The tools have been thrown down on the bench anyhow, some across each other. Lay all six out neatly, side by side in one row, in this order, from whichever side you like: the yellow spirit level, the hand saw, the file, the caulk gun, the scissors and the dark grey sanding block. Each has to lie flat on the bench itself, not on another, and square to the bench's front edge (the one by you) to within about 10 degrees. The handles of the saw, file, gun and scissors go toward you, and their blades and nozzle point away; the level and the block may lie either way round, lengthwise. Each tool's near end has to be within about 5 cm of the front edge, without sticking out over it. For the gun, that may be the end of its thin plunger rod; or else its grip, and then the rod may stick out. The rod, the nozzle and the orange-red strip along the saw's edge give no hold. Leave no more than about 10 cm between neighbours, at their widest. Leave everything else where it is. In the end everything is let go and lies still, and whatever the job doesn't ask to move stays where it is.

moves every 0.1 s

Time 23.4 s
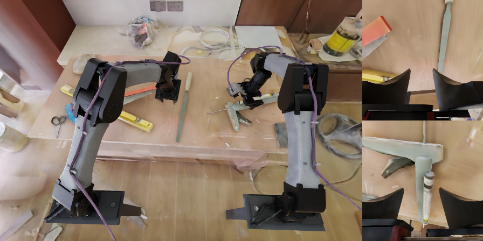C561 R575673373475596490472502596085 L483669371507593535598500480054

R479429463503499505500 L555526510499496500500
R473459441499499506500 L531516508500495500500
R468481432497499507500 L514509507500495500500
R468493438497499506500 L501504503500496501500
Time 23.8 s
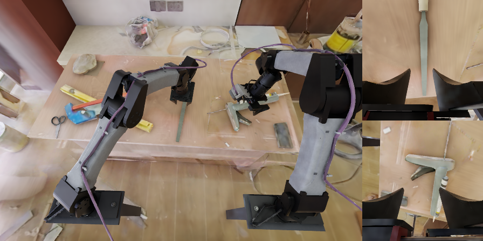C561 R569661353469594487471503596085 L495675373507593535598499482054

R472495449499500506500 L497502502500497502500
R481492471501501504500 L495503499499498502500
R487490484501501503500 L495504499
R491490497503501502500 L495505497
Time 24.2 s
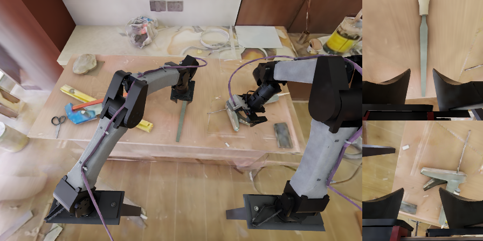C561 R564662342466593485471505595085 L496674374507593536599499483054

R493490500 L495505497
R494490502 L496504498
R494489502 L497503499
R495489503 L498501500
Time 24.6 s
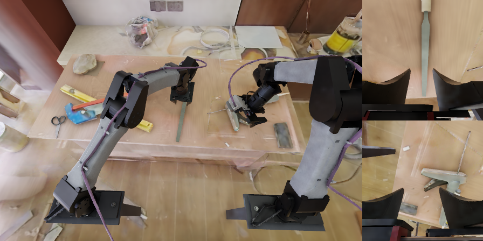C561 R563662341465592485471504596085 L495675374505594535599501484054

R495489503
R496491502
R497496501
hold
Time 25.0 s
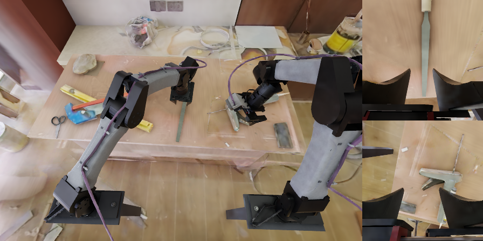C561 R562659342465593488471501596085 L495675374505594535599501484054

hold
hold
hold
L501499501
L503499502
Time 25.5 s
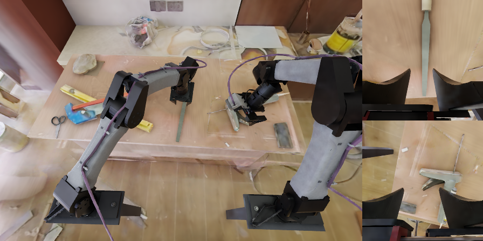C561 R562659342465593488471502596085 L495675373505594535599501484054

L508501506
L511505507501501500500
L510520505
L507532501
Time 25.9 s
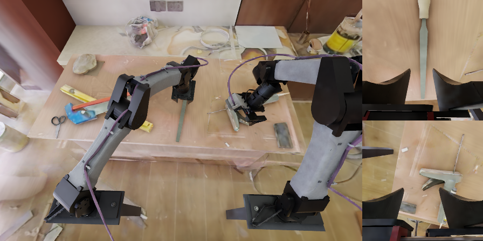C561 R562659342465593488471502596085 L496676376505593536599500484054

L505538497
L505537497
L505525497
L504517496
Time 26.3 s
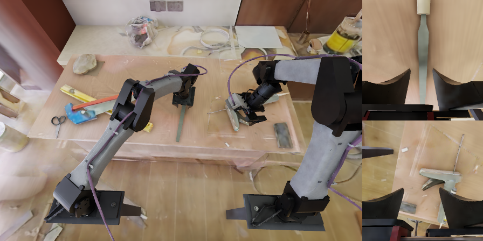C561 R562659342465593488471502596085 L497687376505594535599501484054

L504510497
L505506497
L505505498
L505505498
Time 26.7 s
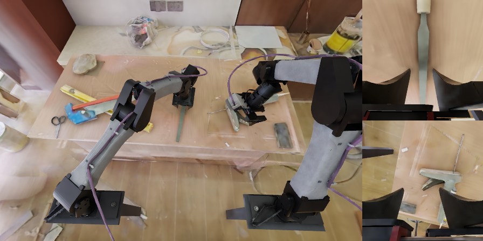C561 R562659342465593488471502596085 L497688376504594535599501484054

L505505498
L505504498
L504504498
L502504498
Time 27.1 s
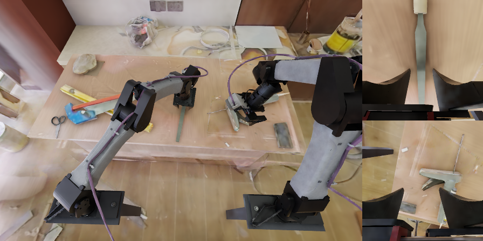C561 R562659342465593488471501596085 L498688376505593536599501484054

L500504498
L499504498
L499504498
L499504498
L499504498
L499504498
L499504498
L499503498
L499503498
L499503498
L499503498499501500460
L499503498499501500460
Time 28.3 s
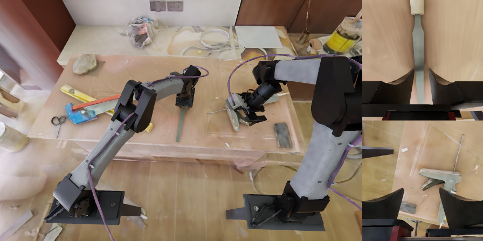C561 R562659342465593488471501596085 L499688376506593536599500483035

L497503498498500501465
L496503498498500501482
L496503498499500501482
L496503498499500501482
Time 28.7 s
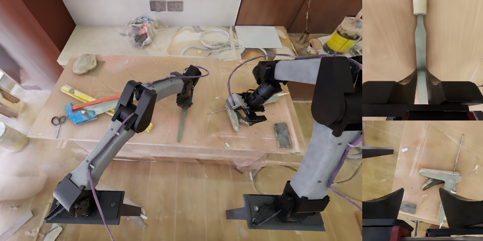C561 R562659342465593488471501596085 L499688376506593536599500483019

L497499499
L498494501500500500490
L501475505502500499490
L504457509504501497490
L506443506504504497490
L509430504504508497490
L517430500506518496490
L526432499508526494490
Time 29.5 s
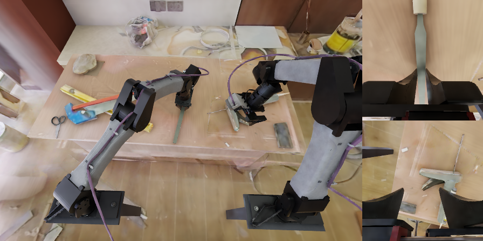C561 R562659342465593488471501596085 L497685372505595531597503475019

L533437492508535493490
L536442487507541494490
L534450485506543494490
L531457485506543494490
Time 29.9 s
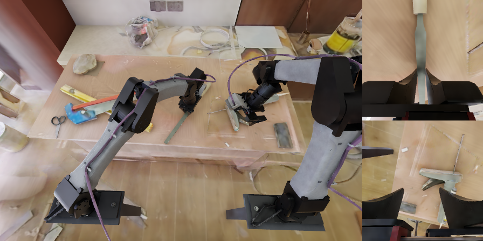C561 R562659342465593488471501596085 L503685363515596524581501442019

L526466490505536493490
L522472494505529493490
L519478500505520493490
L515485503505513494490
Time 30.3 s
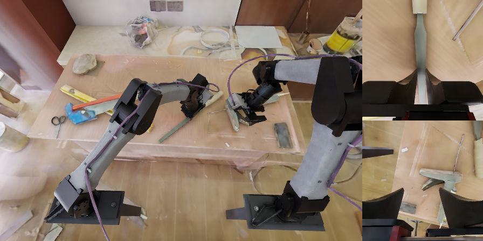C561 R562659342465593488471501596085 L506688359522596519564500424019

L514487504504509494490
L512491504503506494490
L511494503503506495490
L510497502502505496490
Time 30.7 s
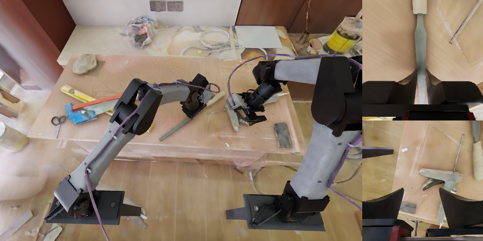C561 R562659342465593488471501596085 L507688360525595520563500422019

L508499501502505496490
L508500501501505496490
L507500499501505497490
L505500498500504498490
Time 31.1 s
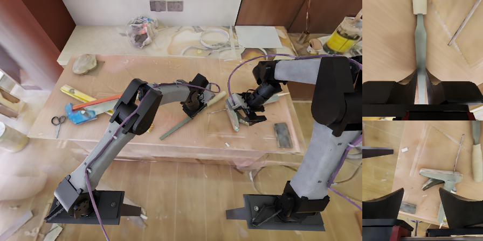C561 R562659342465593488471501596085 L508688361526594521561501421019

L505500498500503498490
L505500498500503498490
L505500498500503498490
L504500497500503498490
L504500497
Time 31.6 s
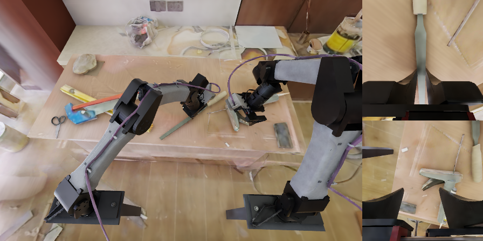C561 R562659342465593488471501596085 L509688361527594521561501421019

L503500497
L503500497
L503500497
R500500500500500500466 L502500497499502499540
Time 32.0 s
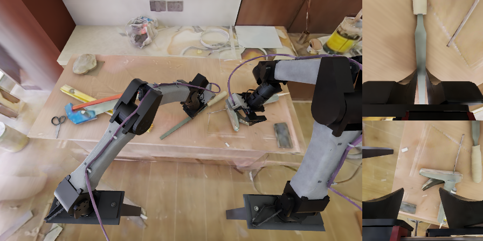C561 R562659342465593488471501596078 L509688361527594522560501420023

R500500500500500500466 L503500497499502499540
R500500500500500500482 L502501496499502499533
L501501495
L501501495
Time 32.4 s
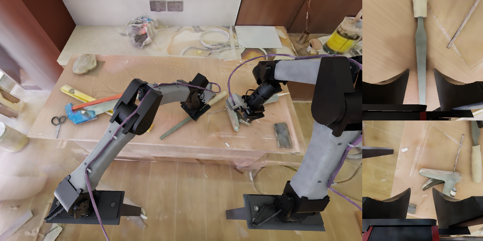C561 R562659342465593488471501596052 L509688362528593522560501420060

L501501494
L501501494
L501501494
L501497496
L502493498500501499500
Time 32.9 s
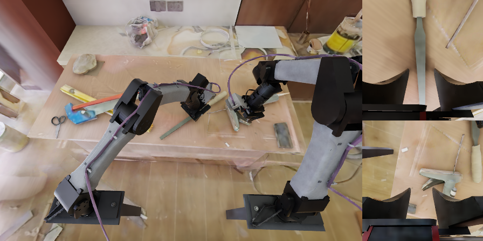C561 R562659342465593488471501596052 L510688362529593522560500420060

L505474502502501498500
L508455506503501496500
L500432507504501496500
L493409510506502495500
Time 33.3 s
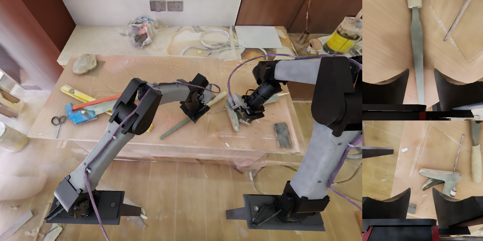C561 R562659342465593488471501596052 L507685358526595517559499419060

R498500501 L475399518509503493500
R496500502500499500500 L459401523511504492500
R484500507500497500500 L434426524510505494500
R472499512500495500500 L418450524510505496500
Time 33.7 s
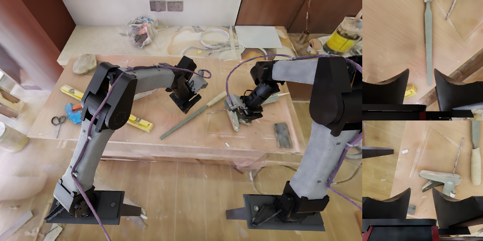C561 R559660342465593486468502595052 L493666361531593521556500417060

R454498522501492500500 L413467517508507497500
R442495528501490500500 L414472512507509497500
R434495531501489500500 L417470511508511496500
R431496532501489500500 L419467513509512496500
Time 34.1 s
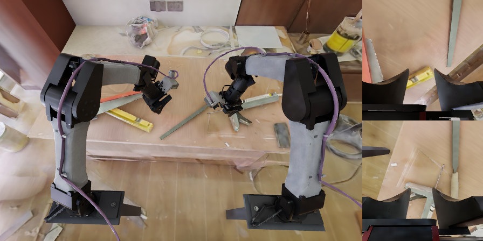C561 R539660350468593481454502589052 L462667361531594517552498415060

R433505532501490500500 L420466514510512495500
R434513532501491501500 L420468512510512495500
R447523526501493501500 L419470510510513496500
R457528521501494501500 L420471512510513496500
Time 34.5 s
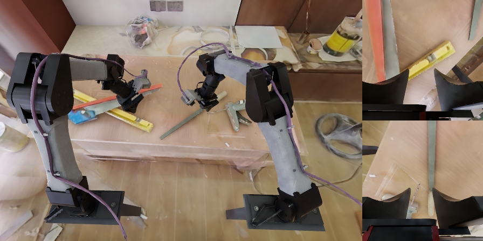C561 R518667359471593477442502581052 L434666361535592514546496411060

R474520514 L420472514512513496500
R485511510 L420473520514513496500
R494501507 L420481526515513496500
R497495507 L420495525514513497500
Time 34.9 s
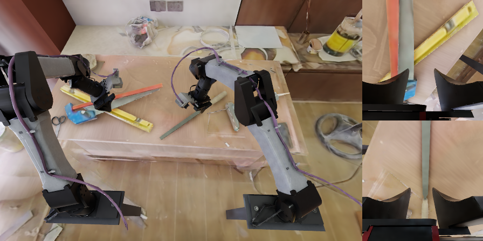C561 R513672361472593477440501580052 L407664363541590515539498408060

R498495505 L432507518511512497500
R499497503 L443509516511511498500
R499498502 L463499517511509499500
R499498502 L476491517510506500500
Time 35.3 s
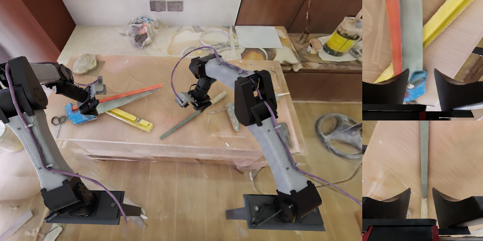C561 R513672362471593477440501580052 L391673364545588514531500405060

R499498502 L486483515509504500500
R499499502 L490481514508502500500
L491482511506500500500
L490482511505499500500
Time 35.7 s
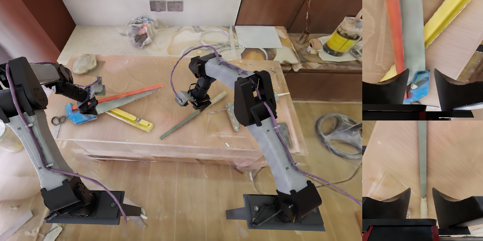C561 R512671362471593478441501580052 L391673365545588515527502404060

L490482511505498500500
L490482511505498500500
L492485508505498500500
L495487506504499500500
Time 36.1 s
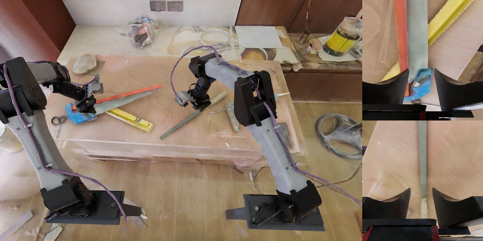C561 R512671362471593477441501581052 L389672366546587517529504404060

L497489504
L498489505
L498490505
L498490504
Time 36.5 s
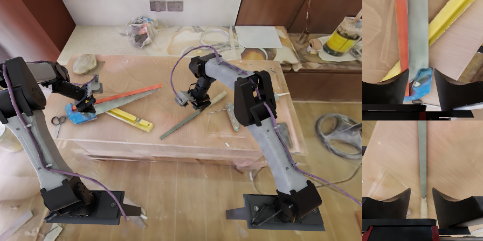C561 R512671362471593477441501581052 L389671367546587518529505404060

L498492503
L499495502
hold
hold
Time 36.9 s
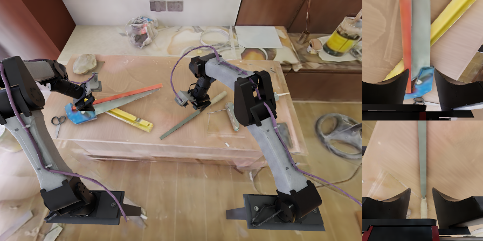C561 R512671362471593477441501581052 L389669368545587520529507404060

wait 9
R499503500
R498506500500499500500
R496517500
R495525500500498500500
R495530499
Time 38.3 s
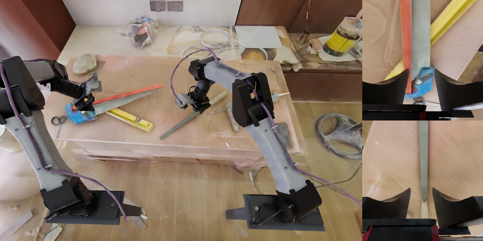C561 R512677362471593476441503581052 L389669368545587520529507404060

R494531500
R494526500
R495522500
R495514500
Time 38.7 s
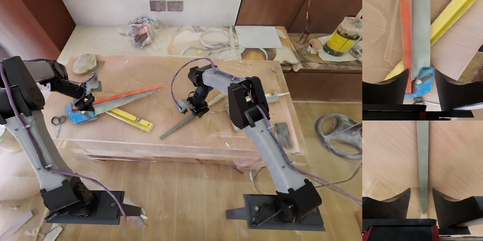C561 R512686362471593476441503580052 L389669368545587520529507404060

R496509498
R496504499
R496502499
R496502499
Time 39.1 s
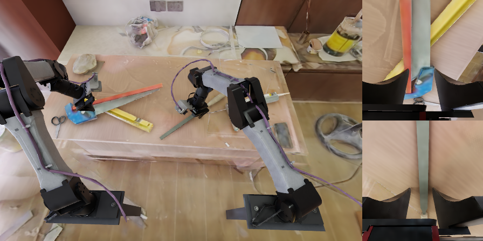C561 R512687362471593476441503580052 L389669368545587520529507404060

R496502499
R496502499
R497501498
R499502498
R500502498
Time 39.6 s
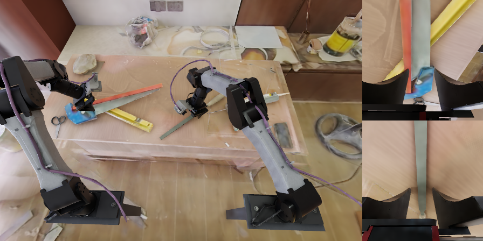C561 R511687362471593477440501580052 L389669368545587520529507404060

R502501498
R501501498
R501501498
R501501498
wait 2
R501501498499500499460
R501501498499500499460
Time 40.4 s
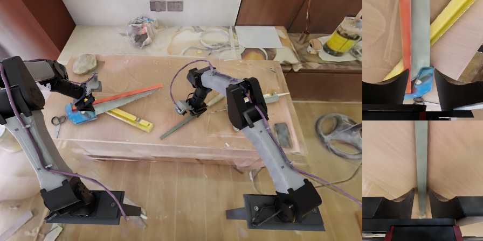C561 R510687362471593477439501580026 L389669367546587520529507404060

R500500500500500500466
R501500500500500499482
R501501500500500499482
R501500500500500499482
R500497501
R499494503501500500490
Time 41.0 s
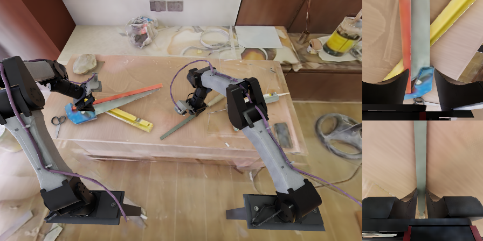C561 R511687362471593477439501580019 L389669367546587520529507404060

R497476507503500501490
R495459511505501502490
R495436513505504502490
R493413519507508504490
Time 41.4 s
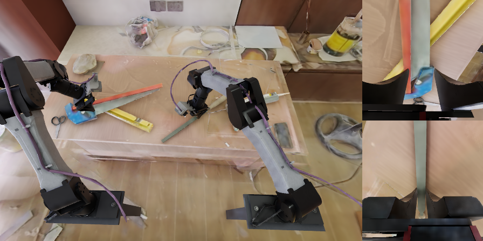C561 R513685358475592470440510579019 L389669367546587520529507404060

R490393529511517505490
R488381538514526507490
R491390538514535506490
R495407533511541506490
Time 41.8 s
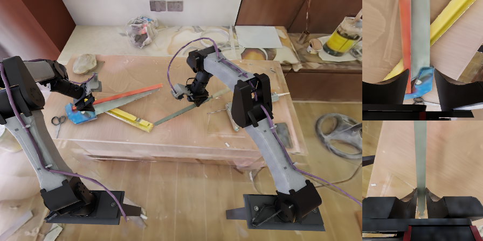C561 R510663363470593480458506591019 L389669367546587520529506404060

R500432526507544504490
R504450524505547504490
R509459519503548502490
R512462515501549501490
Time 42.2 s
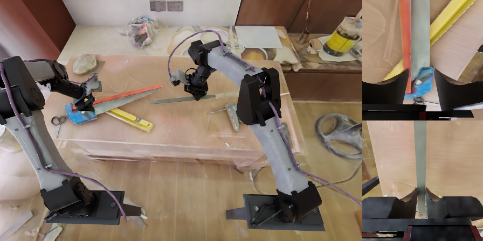C561 R511659368466594495499504600019 L389669367546587520529506404060

R511460517502549501490
R510458519504549502490
R510457521506549502490
R510456523507549502490
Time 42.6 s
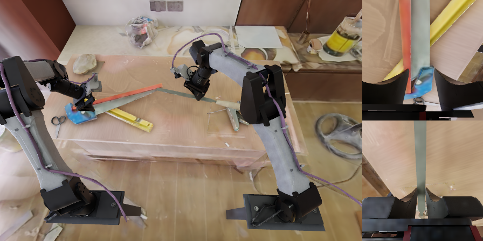C561 R513659370471595507541506591019 L389669367546587520529506404060

R510460525507549502490
R509464526508549503490
R509474527509549503490
R510482526508550502490
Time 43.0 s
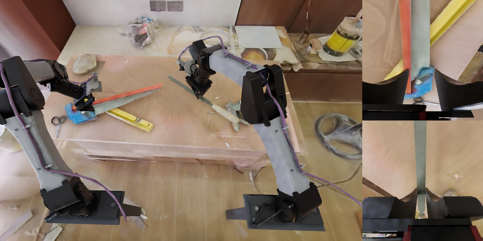C561 R514661373479596520576503565019 L389669367546587520529506404060

R511492526508550501490
R511504527508550501490
R511519525507548501490
R512534520504546500490
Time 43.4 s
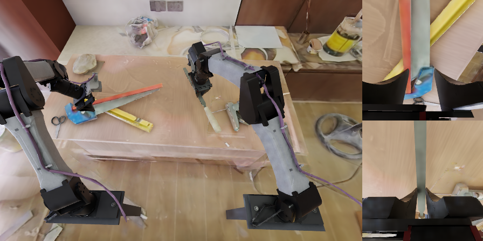C561 R515667378491595530596501527019 L389669367546587520529506404060

R512537517503539500490
R509531519505532500490
R504516525509522501490
R501506528511515502490
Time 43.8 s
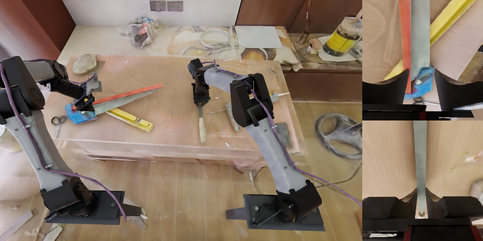C561 R518684377501596528600499501019 L389669367546587520529506404060

R502501524510510501490
R503500520508507500490
R504499516506506500490
R504498515505505500490
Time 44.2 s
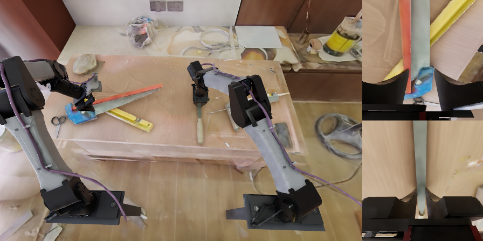C561 R517687379501595531600499498019 L389669367546587520529506404060

R504498515505505500490
R503500515505505500490
R504500514505505500490
R504500513505505500490
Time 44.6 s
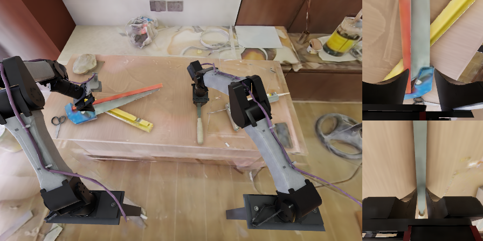C561 R517687379501595531600499498019 L389669367546587520529506404060

R504500513505505500490
R504500513505505500490
R505500513505505500490
R505500513505505500490
R504500512505505500490
R505500512504505500490
R505500512504505500490 L501500502500500500527
R504500512505505500490 L502500503500500500527
R504500512504505500490 L504504506500501500515
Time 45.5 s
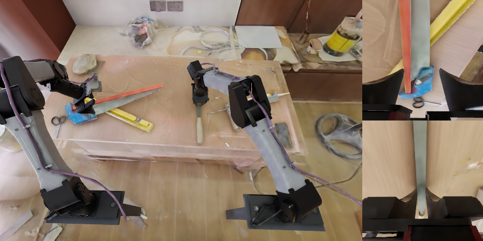C561 R517687380501595533600500497019 L389669367546587520529506404086

R505500510504505499490 L506508510
R506500507502504499490 L505519510
R506500505502503499490 L505529511
R506500505501503499490 L505531510
